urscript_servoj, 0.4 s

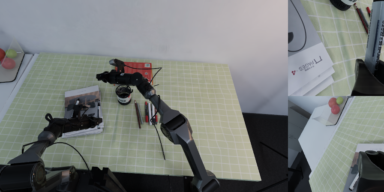R joints 39 135 -133 63 38 -18, 441 211 240, 27 91 -32, 50 -41 -76, 14. L joints 10 71 -27 -71 45 64, 262 203 114, 52 -57 -64, -22 -81 54, 14. Camera -98 -43 910, 55 3 -83, 8 -100 2
servoj([0.6725, 2.3587, -2.3185, 1.0937, 0.6550, -0.3136]) # right
rq_move(218) # right
servoj([0.1706, 1.2471, -0.4627, -1.2308, 0.7783, 1.1094]) # left
rq_move(219) # left

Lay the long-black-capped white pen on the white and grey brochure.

servoj([0.6630, 2.3471, -2.3264, 0.6935, 0.7720, -0.1798]) # right
rq_move(255) # right
servoj([0.1503, 1.4459, -0.7709, -0.7317, 0.9043, 0.6902]) # left
rq_move(255) # left
